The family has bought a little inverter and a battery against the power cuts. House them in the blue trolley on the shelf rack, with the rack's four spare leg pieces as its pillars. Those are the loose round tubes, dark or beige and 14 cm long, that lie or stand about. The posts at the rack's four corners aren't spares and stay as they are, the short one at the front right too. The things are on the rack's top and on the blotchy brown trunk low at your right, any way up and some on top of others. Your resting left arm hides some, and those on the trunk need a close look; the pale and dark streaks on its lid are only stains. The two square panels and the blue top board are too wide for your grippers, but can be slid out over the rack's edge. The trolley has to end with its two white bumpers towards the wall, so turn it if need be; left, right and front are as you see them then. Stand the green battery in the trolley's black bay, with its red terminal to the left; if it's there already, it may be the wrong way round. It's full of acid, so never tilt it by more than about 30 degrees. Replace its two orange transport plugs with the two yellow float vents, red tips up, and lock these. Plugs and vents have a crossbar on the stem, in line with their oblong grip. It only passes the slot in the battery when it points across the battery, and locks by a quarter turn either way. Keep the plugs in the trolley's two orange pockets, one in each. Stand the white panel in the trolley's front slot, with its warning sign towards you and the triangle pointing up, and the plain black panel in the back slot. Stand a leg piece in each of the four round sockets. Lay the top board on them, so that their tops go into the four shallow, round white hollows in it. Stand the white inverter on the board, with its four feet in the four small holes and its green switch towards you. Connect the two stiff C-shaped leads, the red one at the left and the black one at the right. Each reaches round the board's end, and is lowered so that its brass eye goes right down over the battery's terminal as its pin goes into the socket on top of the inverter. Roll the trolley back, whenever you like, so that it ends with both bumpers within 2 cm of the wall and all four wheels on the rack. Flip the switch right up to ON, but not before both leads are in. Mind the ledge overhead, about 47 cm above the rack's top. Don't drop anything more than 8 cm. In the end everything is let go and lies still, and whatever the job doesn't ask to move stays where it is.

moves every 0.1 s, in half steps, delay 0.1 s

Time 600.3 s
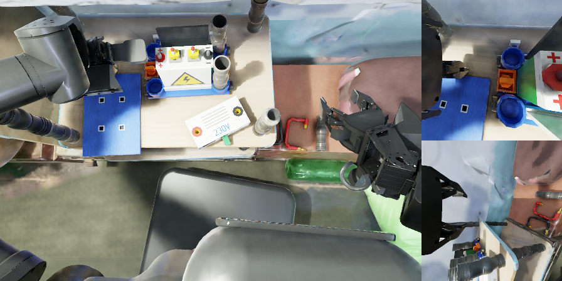C582 R577651295488557581403509479063e646583206 L433680326497596528512528405000e398581254

R573608464484518501500 L504484474
R567610465481516503500 L502460500
R560612468479516505500 L495434517501506504500
R552614470477516504500 L489422514503510509500
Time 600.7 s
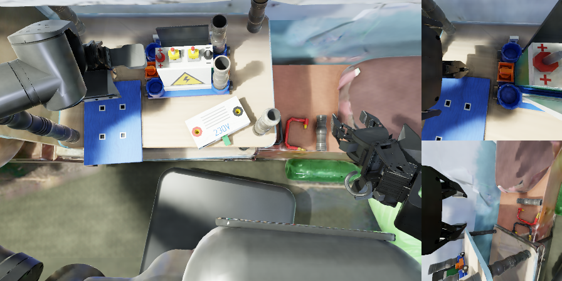C582 R591671290496565575401505490063e646584204 L433673324496597526510526404000e396578251

R545616473475516504500 L481434507504520515500
R541616474475514506500 L470444507507528521500
R538616476477512504500 L463456502504528525540
R536616478479512503500 L463456502504526527540
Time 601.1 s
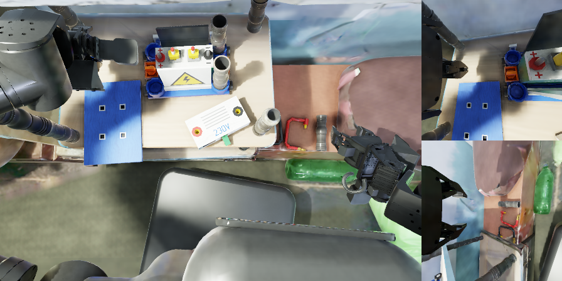C582 R600693286501577564400501500063e645593207 L427661326487595530490529405008e394572247

R530618477481510503500 L463456504501526529540
R528620478483508503500 L463460504497524530535
R526622480486508502500 L463462506495522532523
R521622481486506502500e471580501 L462464508492520533513
